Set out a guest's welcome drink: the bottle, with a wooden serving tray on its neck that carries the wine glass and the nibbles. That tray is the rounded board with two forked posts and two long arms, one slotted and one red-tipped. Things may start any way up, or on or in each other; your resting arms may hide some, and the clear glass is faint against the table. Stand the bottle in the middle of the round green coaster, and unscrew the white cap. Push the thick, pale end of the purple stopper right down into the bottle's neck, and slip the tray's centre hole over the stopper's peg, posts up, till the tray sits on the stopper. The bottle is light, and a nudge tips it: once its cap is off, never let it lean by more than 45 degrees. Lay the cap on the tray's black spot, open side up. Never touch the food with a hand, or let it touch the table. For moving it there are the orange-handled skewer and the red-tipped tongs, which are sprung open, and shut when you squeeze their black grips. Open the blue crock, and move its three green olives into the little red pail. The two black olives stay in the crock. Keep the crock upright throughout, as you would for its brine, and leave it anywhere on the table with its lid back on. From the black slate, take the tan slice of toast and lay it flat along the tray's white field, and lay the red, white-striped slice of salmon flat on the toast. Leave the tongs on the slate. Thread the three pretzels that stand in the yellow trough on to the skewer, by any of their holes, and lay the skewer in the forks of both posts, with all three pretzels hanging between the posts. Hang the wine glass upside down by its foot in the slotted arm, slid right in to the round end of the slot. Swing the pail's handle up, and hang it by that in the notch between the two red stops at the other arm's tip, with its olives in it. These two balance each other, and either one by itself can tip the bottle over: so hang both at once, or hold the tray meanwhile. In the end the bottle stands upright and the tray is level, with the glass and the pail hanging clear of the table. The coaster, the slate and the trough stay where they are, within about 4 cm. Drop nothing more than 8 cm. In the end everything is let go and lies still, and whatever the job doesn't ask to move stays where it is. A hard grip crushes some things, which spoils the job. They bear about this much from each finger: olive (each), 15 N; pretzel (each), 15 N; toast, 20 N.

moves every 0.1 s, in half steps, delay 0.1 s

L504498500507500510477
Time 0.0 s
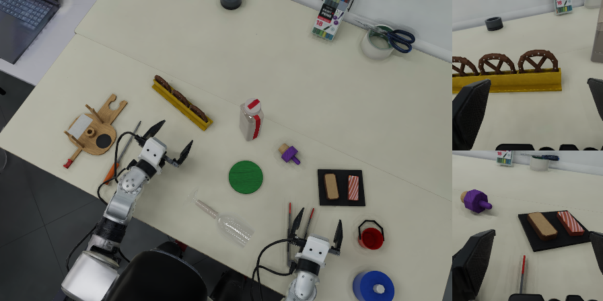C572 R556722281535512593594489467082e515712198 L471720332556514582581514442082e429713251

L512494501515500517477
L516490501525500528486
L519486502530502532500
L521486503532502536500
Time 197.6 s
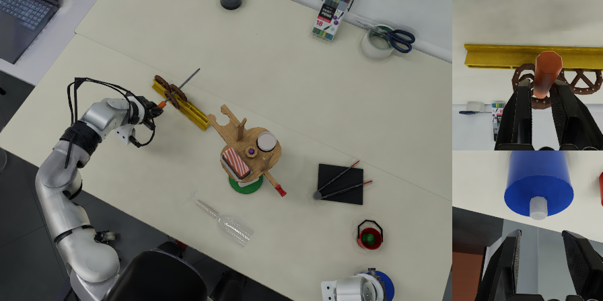C572 R583712240557582504493500600035e550653197 L457720349542579544425504566014e424668289

L511494499
L511492499
L509494500
L505494502
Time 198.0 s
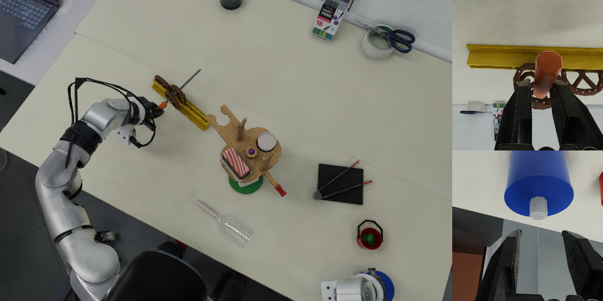C572 R583712240557582504493500600035e550653197 L458720349543579543425505566014e424668289

L503496501
L504498500
hold
hold
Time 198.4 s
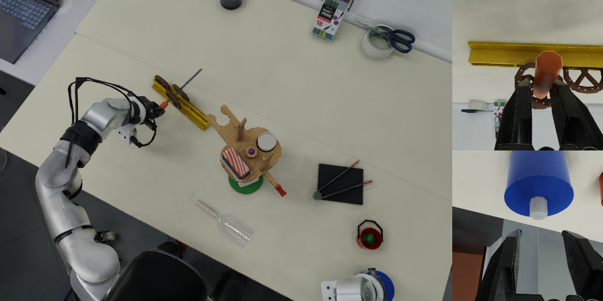C572 R583712240557582504493500600035e550653197 L458719349544579543425505566014e424668289

hold
hold
hold
hold
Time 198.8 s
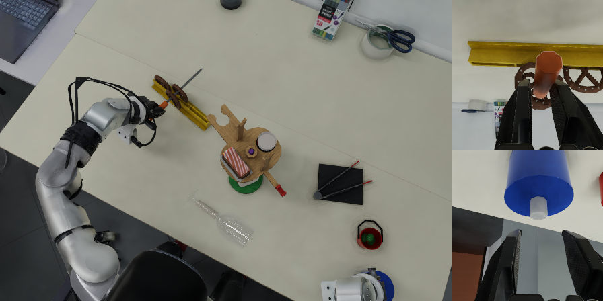C572 R583712240557582504493500600035e550653197 L458719349544579543425505566014e424668289

hold
hold
hold
hold
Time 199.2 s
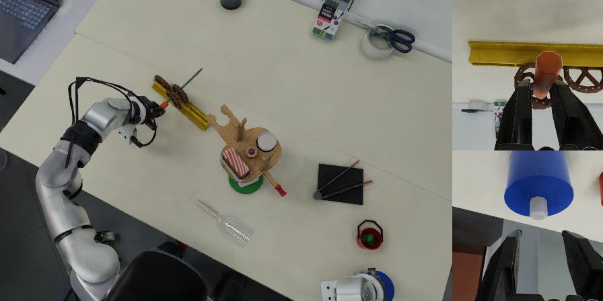C572 R583712240557582504493500600035e550653197 L458719349544579543426505567014e424668289

hold
hold
hold
hold
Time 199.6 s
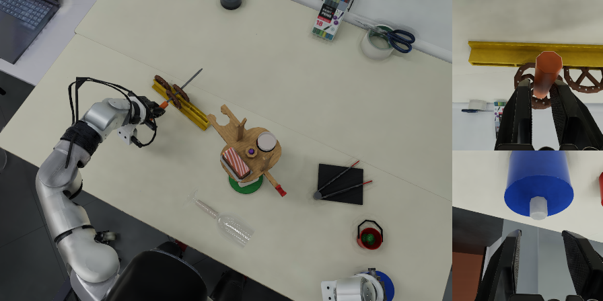C572 R583712240557582504493500600035e550653197 L459719349544579543426505567014e424668289

hold
hold
hold
hold
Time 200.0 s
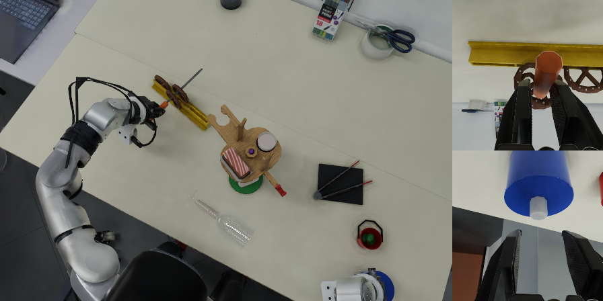C572 R583712240557582504493500600035e550653197 L459719349544579543426505567014e424668289

hold
hold
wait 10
L486488487
L472478472
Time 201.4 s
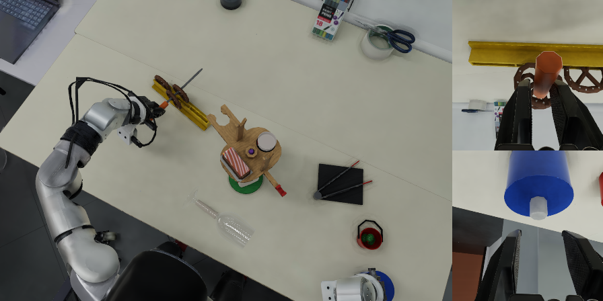C572 R583712240557582504493500600035e550653197 L459719349544579543426505567014e424668289

L448480468502500499490
L437492469501500502490
L443496480
L443506480
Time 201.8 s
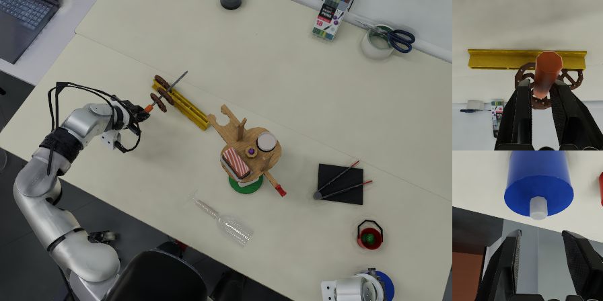C572 R583712240557582504493500600035e550653197 L448716345542579545425502566014e416664283

L436518476502502499490
L431522474
L452514482
L465516489
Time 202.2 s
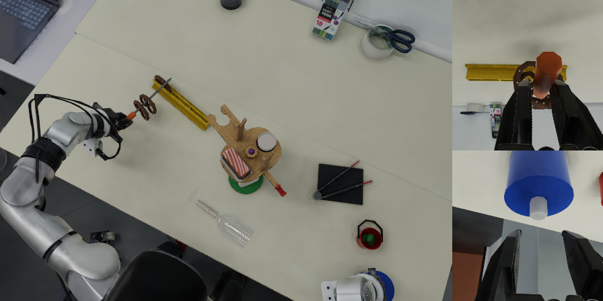C572 R583712240557582504493500600035e550653197 L439718341542579545425502566014e411662279

L465522493
L460524496498498501490
L463520498
L470518498
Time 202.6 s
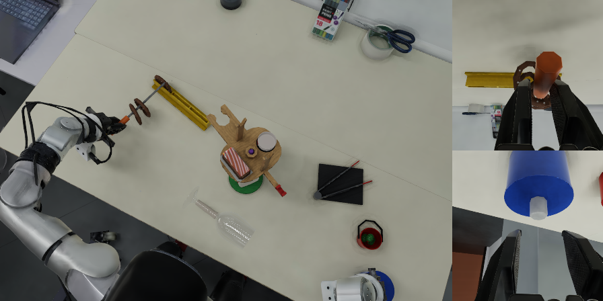C572 R583712240557582504493500600035e550653197 L433721339544578545426503567014e410663278

L471516497497498504490
L472516498
L473516496
L471516497
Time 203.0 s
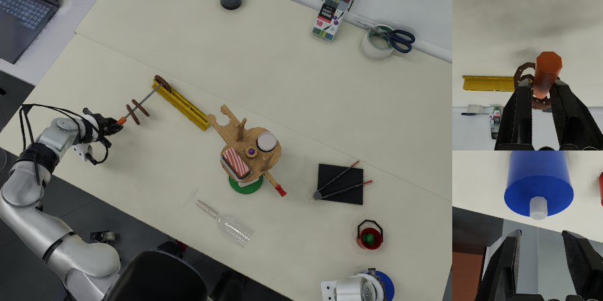C572 R583712240557582504493500600035e550653197 L431723340544578545426503567014e410664278

L472514494498498505490
L478510496
L482508496
L483506497
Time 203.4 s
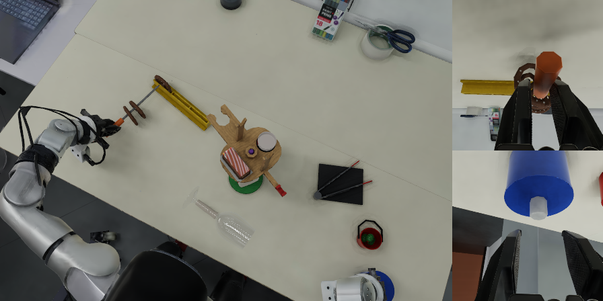C572 R583712240557582504493500600035e550653197 L429725339544578545426503567014e410665278

L484508495
L485508497
L487506496
L487504497
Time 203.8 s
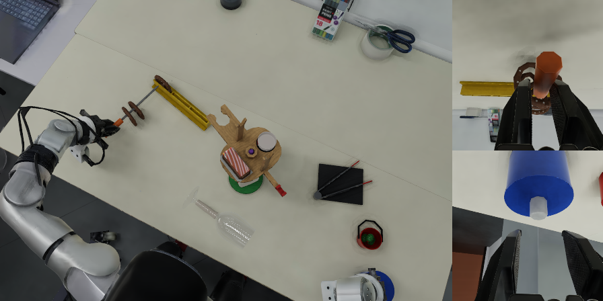C572 R583712240557582504493500600035e550653197 L429725339543579544426503567014e410665278

L492502497
L495500498
L496500500
hold
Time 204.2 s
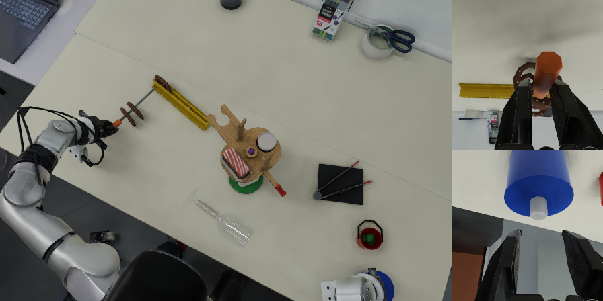C572 R583712240557582504493500600035e550653197 L428726339542579544425502567014e410665278

hold
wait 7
L506502504
L511506508504500498490
L514504515
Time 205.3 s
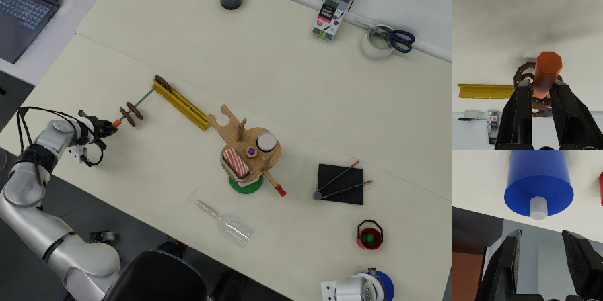C572 R583712240557582504493500600035e550653197 L428726339542579544425502567014e410665278

L517500520
L518498522
L518498522
L518496522
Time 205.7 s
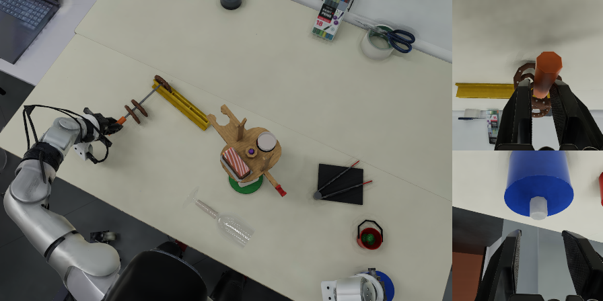C572 R583712240557582504493500600035e550653197 L430727342543579545426502567014e412667280

L519496524
L528496533
L537498542
L540498547
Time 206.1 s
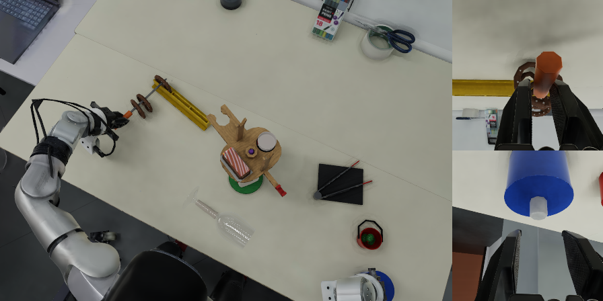C572 R583712240557582504493500600035e550653197 L435727347543578545426502567014e416669283

L535498547e568514542
L518498531e551506530
L513498525
L512500523
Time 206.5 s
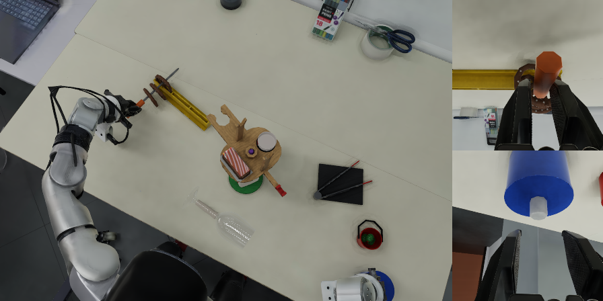C572 R583712240557582504493500600035e550653197 L441726354542579545426501567014e426672289

L519496520
L504478512
L497466504
L503458501
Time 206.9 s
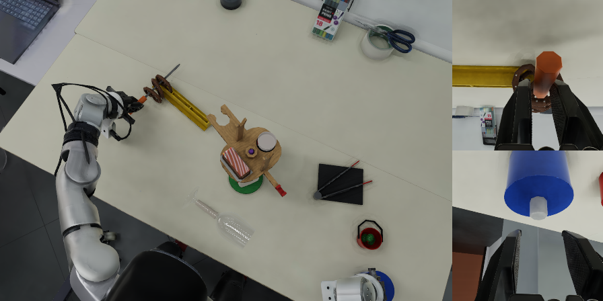C572 R583712240557582504493500600035e550653197 L443726356542578546425502566014e430674291

L506462499
L506476499
L506490499
L506496499
